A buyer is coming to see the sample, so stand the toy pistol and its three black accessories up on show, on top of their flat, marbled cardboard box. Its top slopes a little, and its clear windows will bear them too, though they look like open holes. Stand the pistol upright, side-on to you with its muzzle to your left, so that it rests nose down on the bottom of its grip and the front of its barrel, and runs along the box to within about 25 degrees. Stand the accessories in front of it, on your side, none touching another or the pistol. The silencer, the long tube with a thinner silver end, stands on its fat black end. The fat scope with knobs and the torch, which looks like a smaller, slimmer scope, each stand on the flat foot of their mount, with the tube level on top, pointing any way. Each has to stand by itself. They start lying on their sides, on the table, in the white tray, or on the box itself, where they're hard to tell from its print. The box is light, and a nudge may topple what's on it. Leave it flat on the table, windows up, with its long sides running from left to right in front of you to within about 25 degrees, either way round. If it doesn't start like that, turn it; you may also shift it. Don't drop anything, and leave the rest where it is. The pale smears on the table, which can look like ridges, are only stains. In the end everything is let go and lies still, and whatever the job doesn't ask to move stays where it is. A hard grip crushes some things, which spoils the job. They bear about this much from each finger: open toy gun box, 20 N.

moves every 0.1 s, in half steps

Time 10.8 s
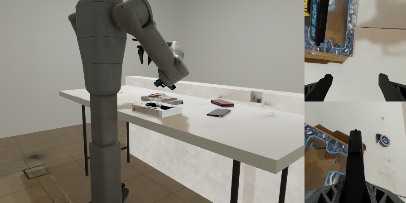C511 R518540629482568571560450562020e525518506 L489515647495596474425479437057e423436631

R533508520459528530490 L497496504
R529510519459526530490
R524510514461524528490
R522508512465522525490 Le514478488
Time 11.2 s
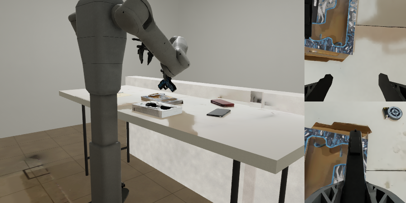C511 R524542632476583550581488558020e528509523 L489515648494597475425479437057e424434631

R517520509479514515490 Le516474487
R511530506491506507490 L499496504
R504538501e502498500
R502540500e501502494
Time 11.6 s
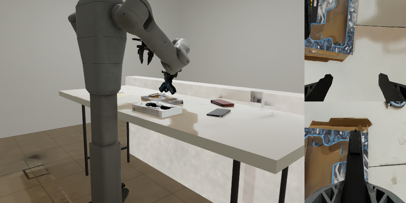C511 R525547634474585546584496555020e528506527 L489514648494597475425479437057e425432629

R505528497
R501514496 Le512486492
R500506498 Le510488491
R500506498
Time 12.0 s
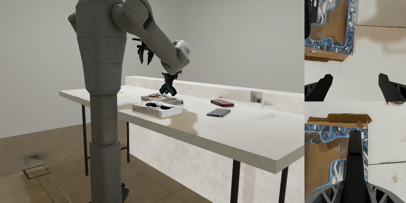C511 R525549633474585545584496555020e528507527 L489514648494597475425479437057e426430629

R500506498
R500504498
hold
hold
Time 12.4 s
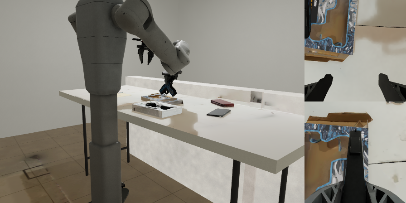C511 R525549633474585545584496555020e528507527 L489514648494597475425479437057e426430628

hold
hold
hold
R500504500
R500506500
